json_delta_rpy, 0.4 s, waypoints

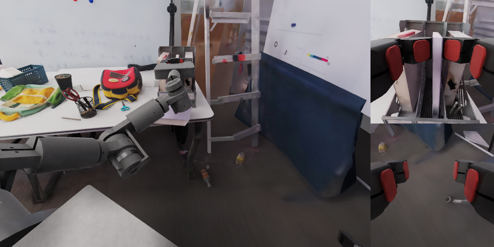R 714 -412 -212, 77 -1 -64, -1 -100 0, 106. L 980 603 263, 84 53 -10, 53 -85 -1, 2. Base. Head 31 35. Camera 123 27 553, 70 42 -57, 51 -86 0

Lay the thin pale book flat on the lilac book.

{"right": {"position": {"x": 0.0, "y": -0.1, "z": 0.1}, "rotation": {"roll": 0.1, "pitch": 0.1, "yaw": 0.0}}, "left": {"position": {"x": -9.0, "y": -0.8, "z": 69.1}, "rotation": {"roll": -1.5, "pitch": 2.8, "yaw": 0.0}, "grip": 0.00}, "head": {"pan": -0.1, "tilt": 0.0}}
